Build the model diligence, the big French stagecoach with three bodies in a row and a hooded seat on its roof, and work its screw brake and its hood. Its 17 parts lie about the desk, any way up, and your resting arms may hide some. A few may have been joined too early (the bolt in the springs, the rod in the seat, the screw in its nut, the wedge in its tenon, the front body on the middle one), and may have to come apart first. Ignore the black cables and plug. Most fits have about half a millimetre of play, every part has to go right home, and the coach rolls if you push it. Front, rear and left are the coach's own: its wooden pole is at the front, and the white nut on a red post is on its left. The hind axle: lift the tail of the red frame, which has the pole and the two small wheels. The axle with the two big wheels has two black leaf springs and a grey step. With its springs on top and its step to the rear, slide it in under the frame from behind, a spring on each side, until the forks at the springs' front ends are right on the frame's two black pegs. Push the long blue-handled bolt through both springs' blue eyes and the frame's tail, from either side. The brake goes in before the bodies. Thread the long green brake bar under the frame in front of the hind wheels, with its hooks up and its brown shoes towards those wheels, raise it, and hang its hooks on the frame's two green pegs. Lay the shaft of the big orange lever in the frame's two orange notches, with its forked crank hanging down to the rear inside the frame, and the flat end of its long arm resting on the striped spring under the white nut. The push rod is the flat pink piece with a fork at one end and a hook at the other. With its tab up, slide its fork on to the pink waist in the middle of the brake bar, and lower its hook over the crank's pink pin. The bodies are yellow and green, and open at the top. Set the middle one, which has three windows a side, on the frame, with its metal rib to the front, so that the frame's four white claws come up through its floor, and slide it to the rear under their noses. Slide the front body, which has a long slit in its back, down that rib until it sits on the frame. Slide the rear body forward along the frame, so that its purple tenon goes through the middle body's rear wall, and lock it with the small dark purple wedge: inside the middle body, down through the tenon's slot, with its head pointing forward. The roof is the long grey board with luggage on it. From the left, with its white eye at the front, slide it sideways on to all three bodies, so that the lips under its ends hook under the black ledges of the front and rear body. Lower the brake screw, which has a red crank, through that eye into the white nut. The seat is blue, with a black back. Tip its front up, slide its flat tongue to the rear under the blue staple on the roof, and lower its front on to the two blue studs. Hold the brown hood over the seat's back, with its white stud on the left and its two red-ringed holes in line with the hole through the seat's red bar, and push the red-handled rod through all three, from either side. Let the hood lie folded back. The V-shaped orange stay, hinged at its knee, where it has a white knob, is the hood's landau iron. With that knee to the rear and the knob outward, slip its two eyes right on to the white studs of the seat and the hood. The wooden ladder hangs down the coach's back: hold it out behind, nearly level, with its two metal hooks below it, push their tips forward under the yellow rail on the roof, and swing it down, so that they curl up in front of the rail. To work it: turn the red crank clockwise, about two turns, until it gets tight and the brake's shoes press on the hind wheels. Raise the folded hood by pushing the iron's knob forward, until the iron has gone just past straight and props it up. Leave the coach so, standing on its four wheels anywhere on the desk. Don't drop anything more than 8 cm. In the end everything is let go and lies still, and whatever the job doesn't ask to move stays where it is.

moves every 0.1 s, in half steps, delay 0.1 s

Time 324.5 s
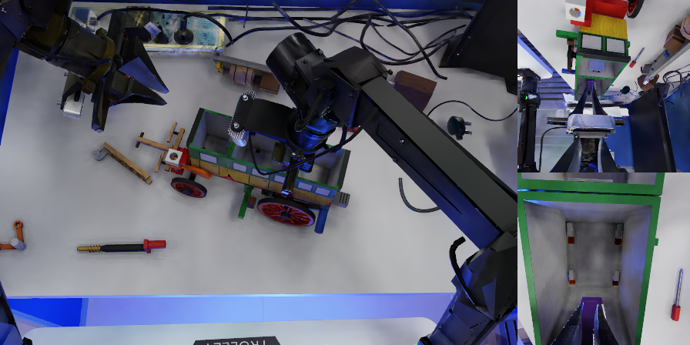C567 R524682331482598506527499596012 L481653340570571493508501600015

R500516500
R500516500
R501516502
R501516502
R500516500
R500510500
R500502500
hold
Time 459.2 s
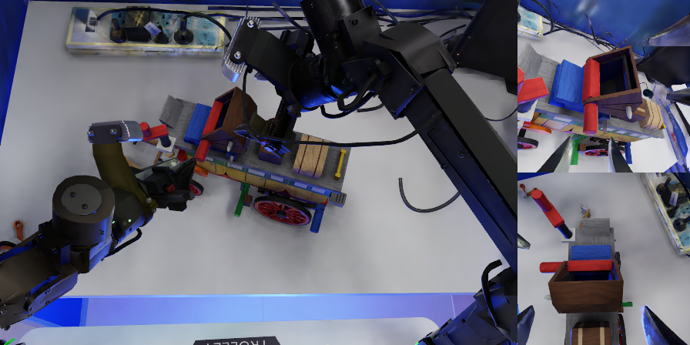C567 R509651336438576519531501595086 L488662321555539574576439475030

R499496498 L499506498
L499506498
L499504498
hold
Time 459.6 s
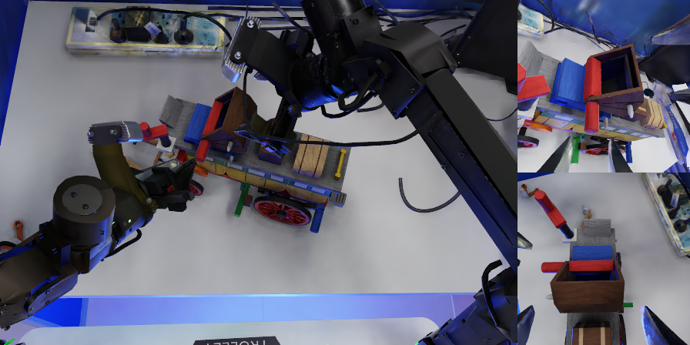C567 R509650336438576519530501595086 L488663321555540573576439476030

hold
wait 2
L480514496488506510508
L460528494479514521508
L450534488475520527500
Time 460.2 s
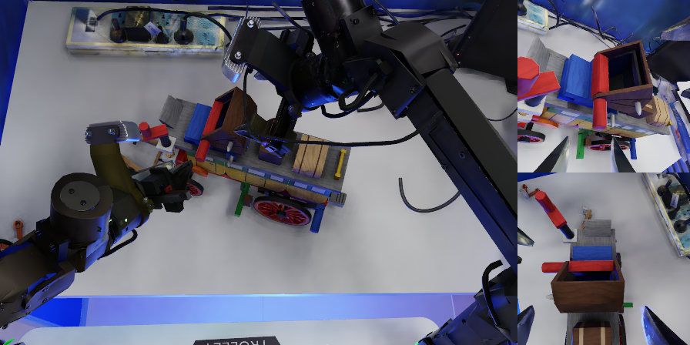C567 R509650336438576519530501595086 L484665321554548569579442479037

L451536484474524529500
L452536481474524529500
L452538481474524529500
L450538482474524529500
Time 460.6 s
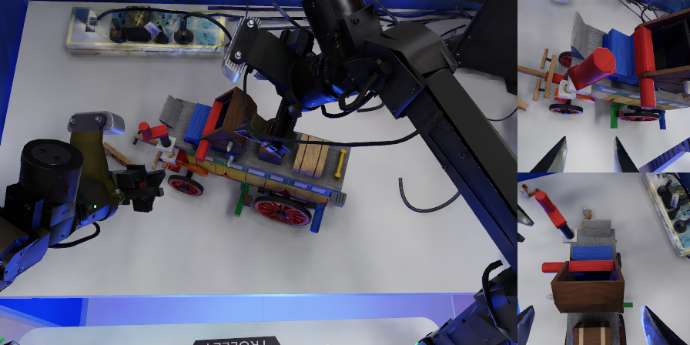C567 R509650336438576519530501595086 L475671320551566555585452478037

L450536482474524529500
L450534480473524527500
L450534480473524527500
L448534481473524527500
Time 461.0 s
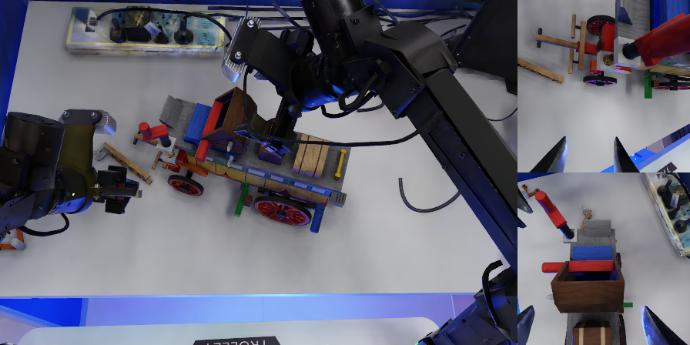C567 R509650336438576519530501595086 L464678318543583537590464475037

L448534481472524525500
L448534481472524525500
L446534481473522527500
L444532482475522527500
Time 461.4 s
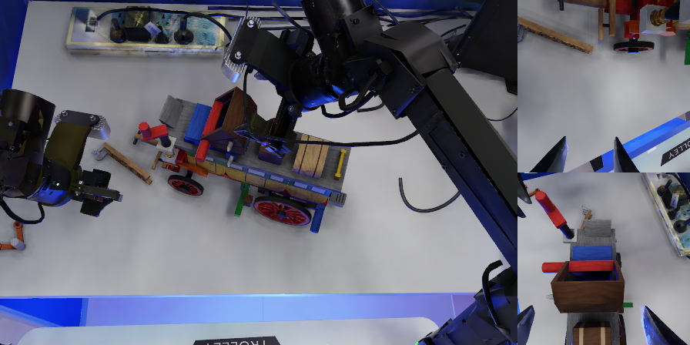C567 R509650336438576519530501595086 L453685315529595514592477468037

L444530482473522527500
L444530482473522527500
L444530482473520527500
L441530481471520528500
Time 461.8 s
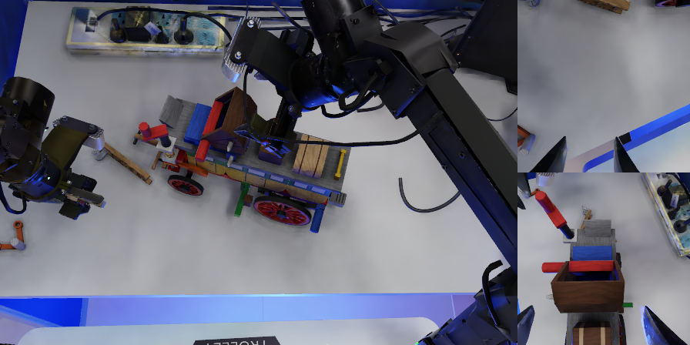C567 R509650336438576519530501595086 L443691313512599496590487459037

L441530481471520528500
L441530481471520528500
L442528483473520527500
L464514486480512517500
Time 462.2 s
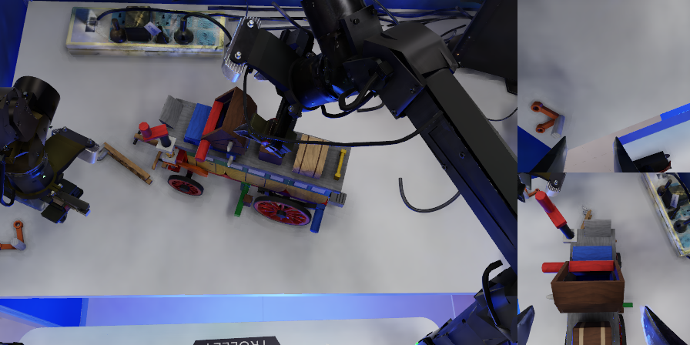C567 R509650336438576519530501595086 L432698312493598479587496450037

L467512487481512514500
L466514486482512516500
L462516485480512517500
L477506486487508511500
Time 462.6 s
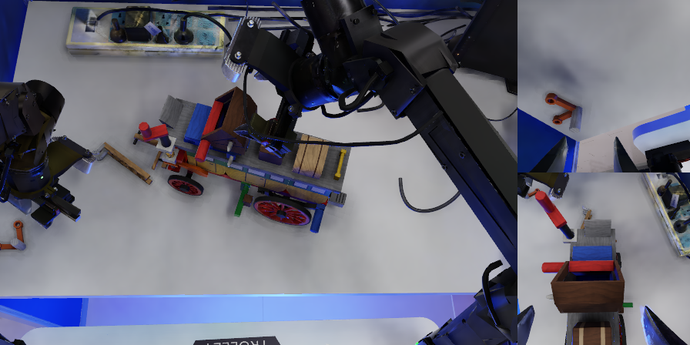C567 R509650336438576519530501595086 L426701311481594472583500444037

L481504487488506508500
L481506487486506509500
L479506488486506509500
L481504487488504508500
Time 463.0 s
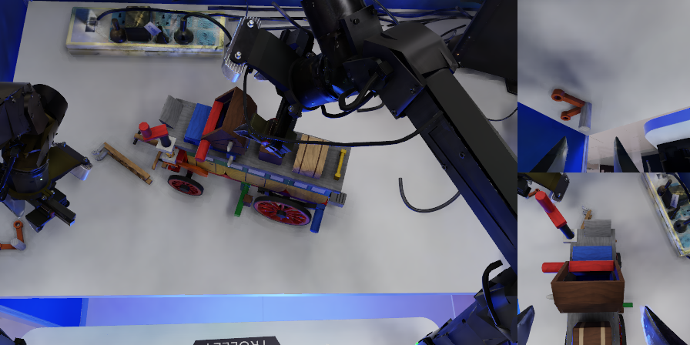C567 R509650336438576519530501595086 L423703310475591468581501441037

L483502486488504508500
L483504486488504508500
L484504488488506508500
L488502489491504505500
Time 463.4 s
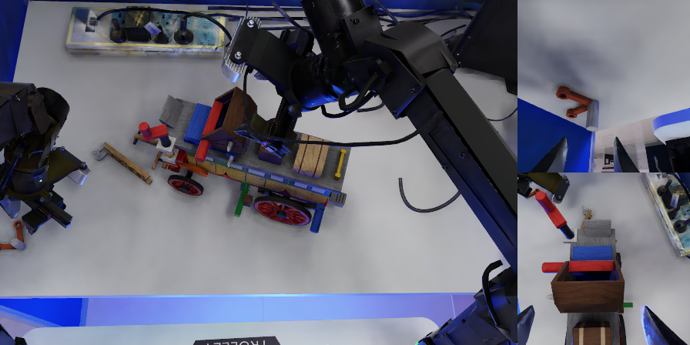C567 R509650336438576519530501595086 L420704310470589465579503439037

L492498488492502502500
L496496489494500500500
L497496490494500500500
L497498490494500500500
L497498490494500500500
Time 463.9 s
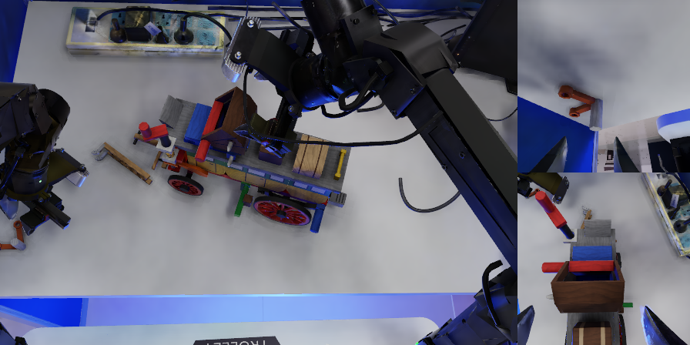C567 R509650336438576519530501595086 L420705310469588464579503439037

L498498492
L498498494
hold
hold
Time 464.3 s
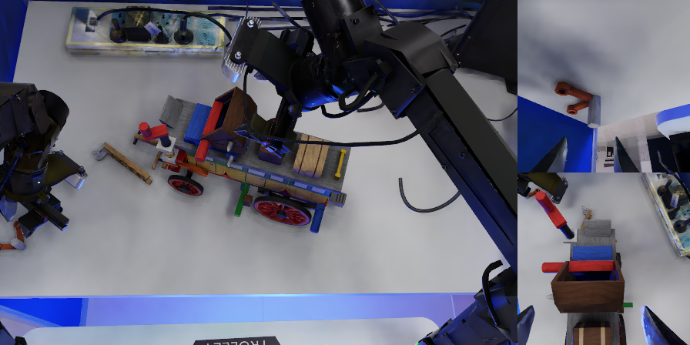C567 R509650336438576519530501595086 L419704309469587462579502439037

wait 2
L496512493
L489524487
L488530487
L490526495
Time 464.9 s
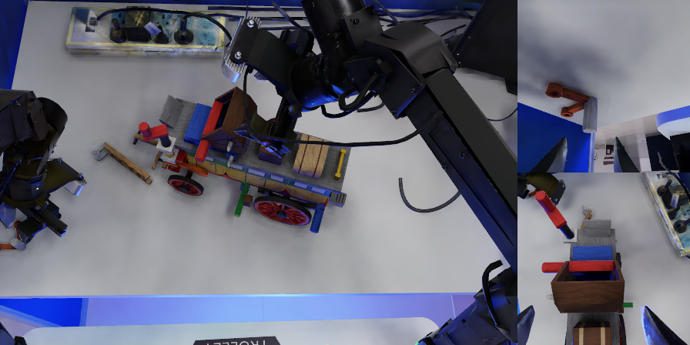C567 R509650336438576519530501595086 L418708306469586460579500439037

L492522496
L496512499
L496510501
L496512501
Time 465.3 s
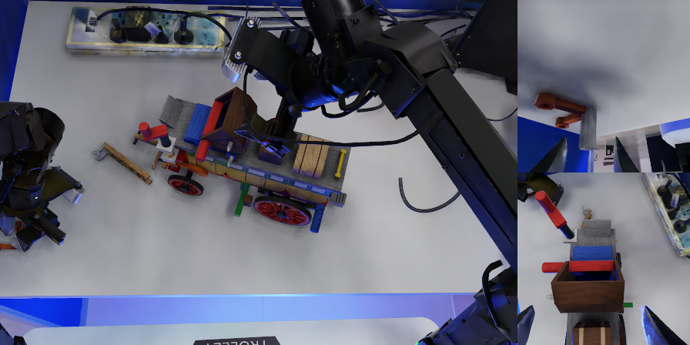C567 R509650336438576519530501595086 L417711305469587461579500439037

L493514498
L493514498
L495514497
L498508501
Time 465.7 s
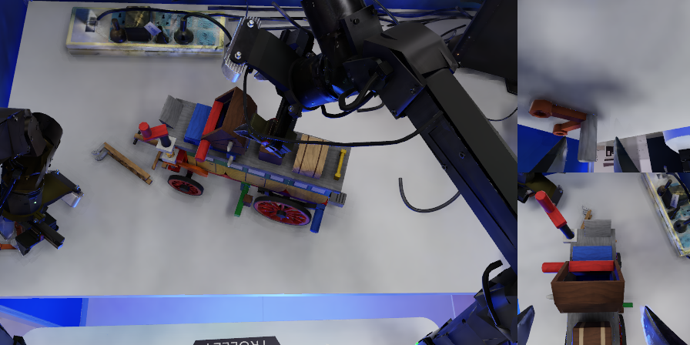C567 R509650336438576519530501595086 L416713303469587461579501439037

L499504503
L499502504
L499502504
hold
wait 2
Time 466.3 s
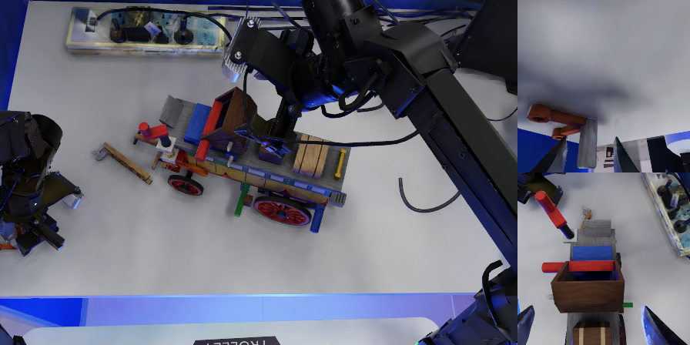C567 R509650336438576519530501595086 L416714304469587462579501439037

hold
L500500500500500500463
L500500500499500498463
L500500500499500498478
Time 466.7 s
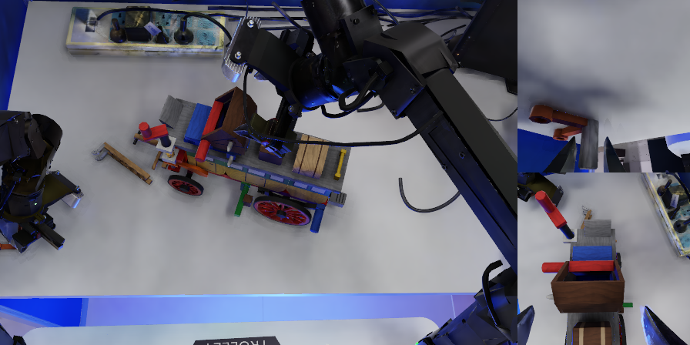C567 R509650336438576519530501595086 L416714304469587462579501438012

L500500500500500500489
L502500499500500500489
L500500500500500500489
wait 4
R524500517499508498500 L500476500
R547500537499516498500 L502452499
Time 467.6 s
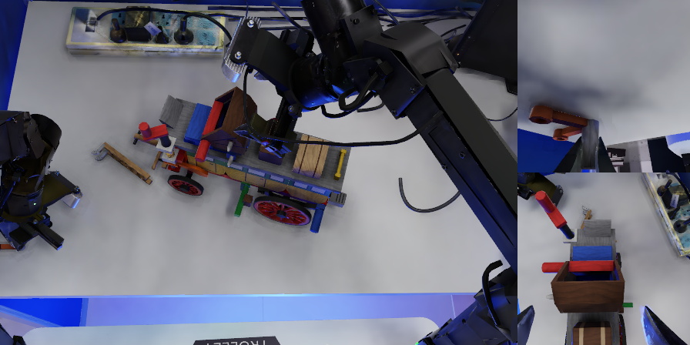C567 R510650336438576519531501595086 L415713304469587462579501438012

R552502540499518498500 L501448497
R552502538500516500500 L520458496505498494490
R554502540500518500500 L541466496513496489490
R549502537500516500500 L544474499517494488490
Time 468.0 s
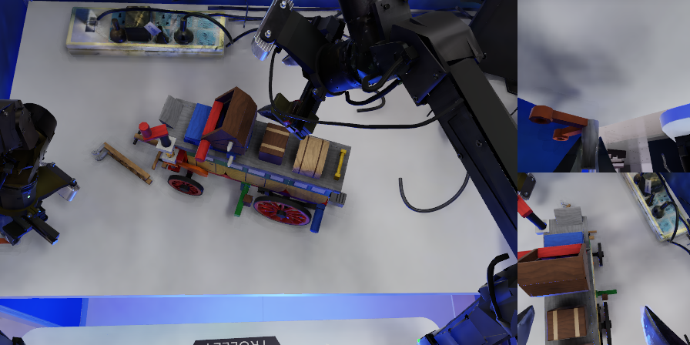C567 R521650345441576527543501590086 L419704304471590466579502439012

R525502519500508500500 L552476500521492487490
R506502505 L565476500527492485490
L555480502523492486490
L556482503525490486490
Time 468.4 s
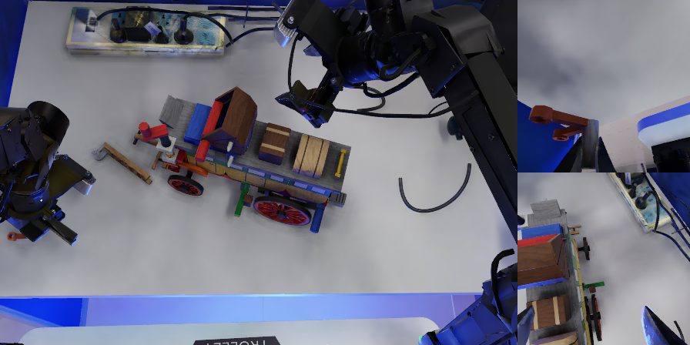C567 R524650347443576529546501589086 L429700305480596479581504441012

L563478505529490485490
L557480507524492484490
L557480507524492484490
L564478509529492485490
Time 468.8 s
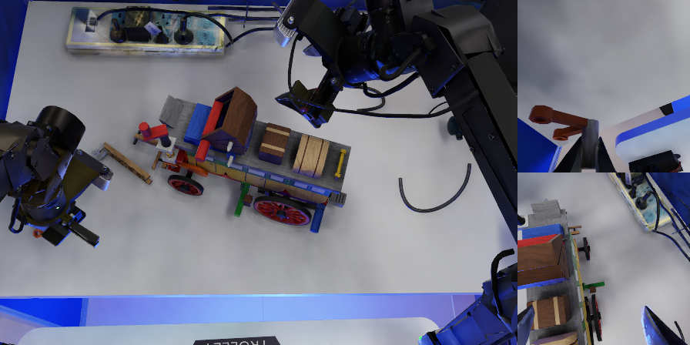C567 R524650347442576529546501589086 L439696305488599493584506445012

L555480508525492486490
L555480510524490484490
L566476509528490483490
L555478510525492486490
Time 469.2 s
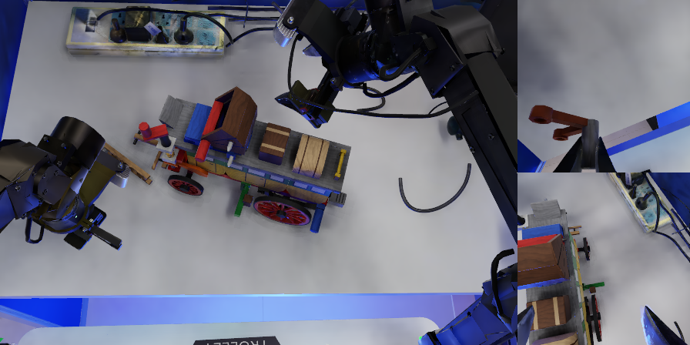C567 R524650347442576529546501589086 L450691306497599510586508449012

L555478510526490483490
L564474511530490482490
L556476512527492485490
L555476514527490485490
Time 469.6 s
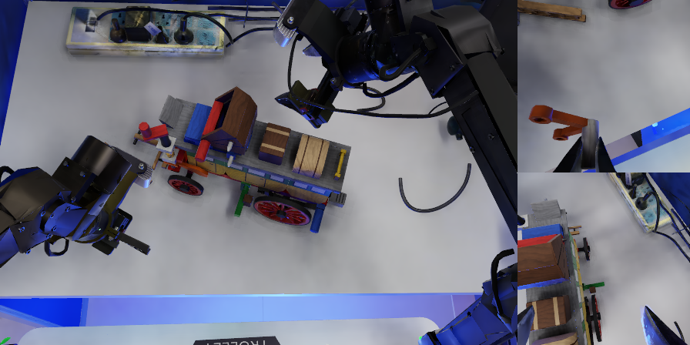C567 R524650347442576529546501589086 L460688306505597523588507452012

L563472514530488482490
L555472514528490483490
L555472516528488483490
L564470516532488482490
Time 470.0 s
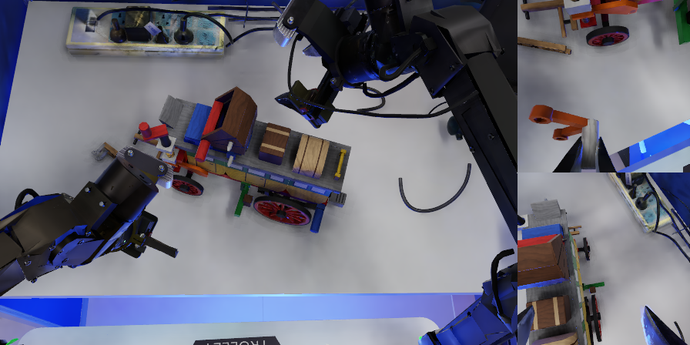C567 R524650347442576529546501589086 L471684307511591540590507458012

L555472514528490483490
L555468516528490483490
L564464516532490482490
L557470514528490483490
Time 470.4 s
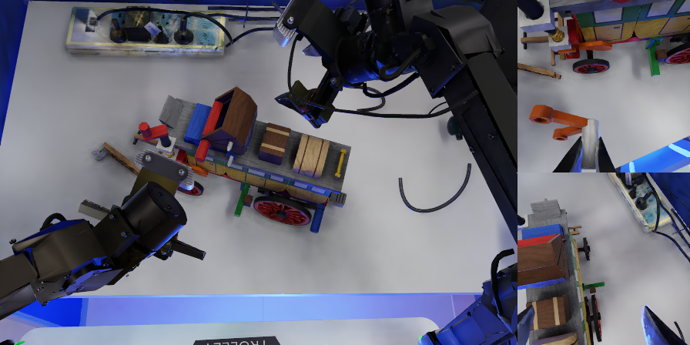C567 R524650347442576529546501589086 L482679307518582555592506461012

L557468516529488480490
L566464515533488479490
L555468514528492481490
L555464514528490481490
